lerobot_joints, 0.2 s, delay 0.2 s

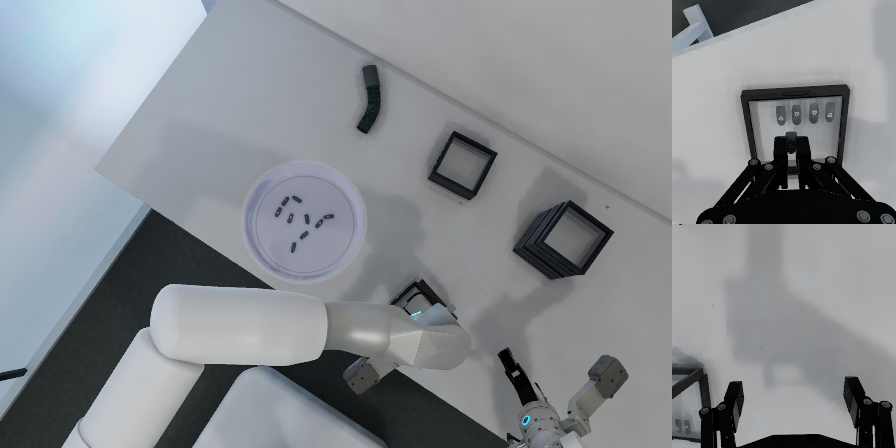R joints 52 54 -54 -105 143 27 -73, 469 -225 98, 36 12 -93, -30 -92 -24, 72. L joints -102 -1 123 -66 4 -43 -56, 432 -35 59, 0 0 -100, 33 95 0, 6. Camera 397 95 1158, 11 7 -99, 53 -85 0
{"right_j1.pos": 51.7, "right_j2.pos": 53.7, "right_j3.pos": -53.9, "right_j4.pos": -105.0, "right_j5.pos": 142.8, "right_j6.pos": 27.1, "right_j7.pos": -72.8, "right_grip.pos": 100, "left_j1.pos": -101.5, "left_j2.pos": -1.1, "left_j3.pos": 122.8, "left_j4.pos": -66.3, "left_j5.pos": 4.3, "left_j6.pos": -43.5, "left_j7.pos": -55.8, "left_grip.pos": 9}

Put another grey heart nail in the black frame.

{"right_j1.pos": 51.7, "right_j2.pos": 53.7, "right_j3.pos": -53.9, "right_j4.pos": -105.0, "right_j5.pos": 142.8, "right_j6.pos": 27.1, "right_j7.pos": -72.8, "right_grip.pos": 100, "left_j1.pos": -97.4, "left_j2.pos": -3.0, "left_j3.pos": 119.5, "left_j4.pos": -63.5, "left_j5.pos": 5.0, "left_j6.pos": -41.7, "left_j7.pos": -59.6, "left_grip.pos": 5}
